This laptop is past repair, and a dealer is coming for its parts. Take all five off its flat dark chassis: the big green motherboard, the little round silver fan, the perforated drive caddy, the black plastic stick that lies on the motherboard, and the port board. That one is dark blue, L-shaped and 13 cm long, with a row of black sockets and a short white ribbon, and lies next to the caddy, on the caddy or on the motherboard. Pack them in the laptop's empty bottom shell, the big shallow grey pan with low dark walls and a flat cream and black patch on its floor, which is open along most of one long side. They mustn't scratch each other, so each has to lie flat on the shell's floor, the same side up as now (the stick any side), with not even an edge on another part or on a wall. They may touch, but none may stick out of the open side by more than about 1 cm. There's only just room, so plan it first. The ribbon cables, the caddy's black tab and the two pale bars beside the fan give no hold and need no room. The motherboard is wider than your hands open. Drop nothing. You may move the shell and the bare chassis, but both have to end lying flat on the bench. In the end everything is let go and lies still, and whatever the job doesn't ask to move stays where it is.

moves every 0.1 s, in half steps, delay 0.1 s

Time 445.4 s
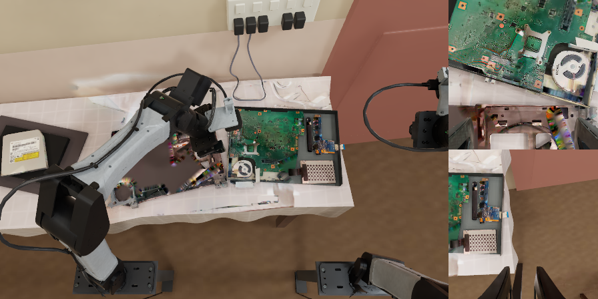C569 R591649317501589545600500498019 L492695332546588511525499403072

L416450481499498494500
L430454482
L435452480501502494500
L441458478501502494500
L439460477
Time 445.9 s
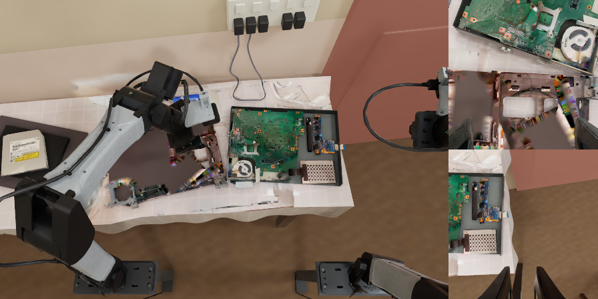C569 R591649317501589545600500498019 L479690333546588513529499404072

L441460478501500494500
L456464477501502494500
L466468477501504494500
L472470478499504494500
L476472479499504494500
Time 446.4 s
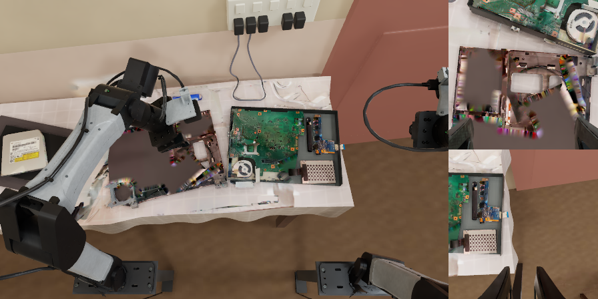C569 R591649317501589545600500498019 L469686332545588514532499405072

L477470481501504494500
L481466484503504495500
L481464484506504493500
L480460486506502493500
L486460487506502493500
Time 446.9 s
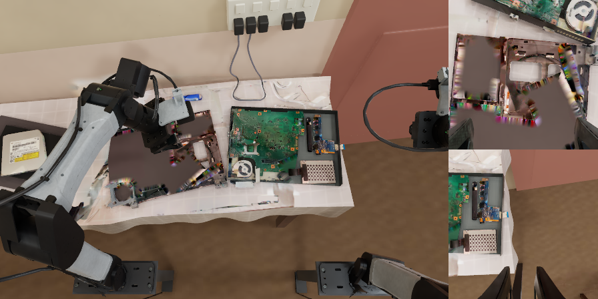C569 R591649317501589545600500498019 L465687331544589512533497406072

L492464488506504493500
L499466487506504493500
L498466491508504491500
L498466491508504491500
L498466491508504491500
L498466489506502493500
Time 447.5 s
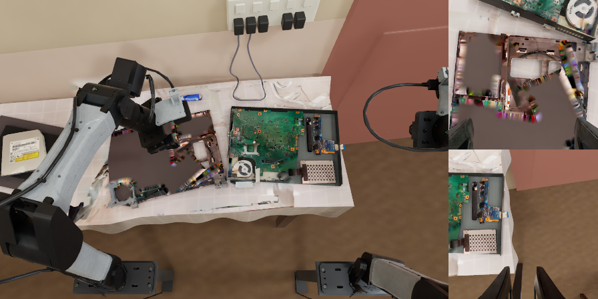C569 R591649317501589545600500498019 L464686331544589512533497406072

L498466489506502493500
L498466489506502493500
L500466492507502493500
L500466492507502493500
L500466492507502493500
L498466489506502493500
L498466489506502493500
L500470492506502493500
L499476494506502493500
L499480496503502495500
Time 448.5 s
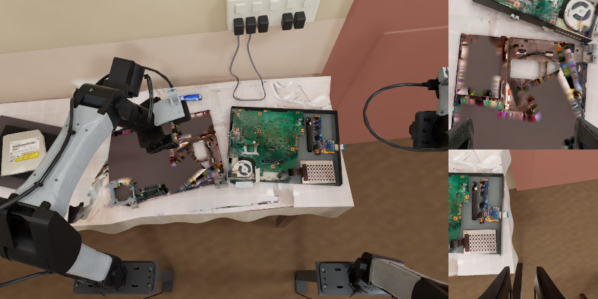C569 R591649317501589545600500498019 L464684330545588513532498405072

L499480494503502495500
L499480494503502495500
L499480496503502495500
L499480496503502495500
L499480496503502495500
L499480496505502495500
L499480496505502495500
L499482496505502497500
L499486496
L499488496
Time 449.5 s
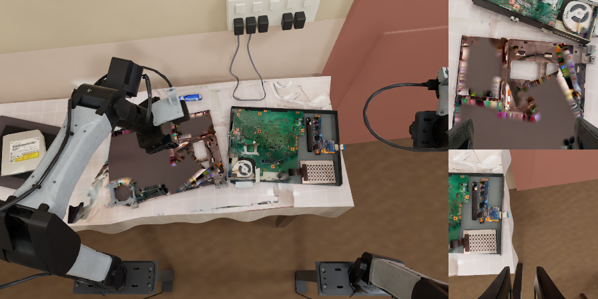C569 R591649317501589545600500498019 L464683330546588514532498405072

L499488496
L498488498
L498488498
L498488498
L498488498
L498488498
L500488498
L500490498
L502494498
hold
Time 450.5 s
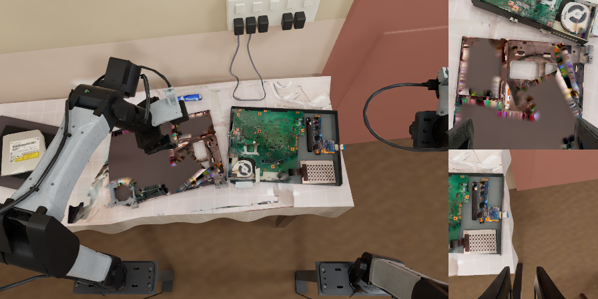C569 R591649317501589545600500498019 L464682330547587514532498405072

hold
hold
hold
hold
hold
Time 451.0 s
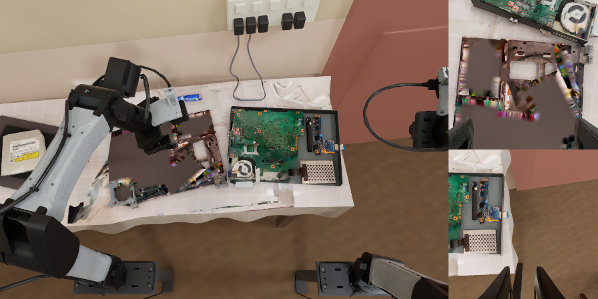C569 R591649317501589545600500498019 L464682330547587514532498405072

done
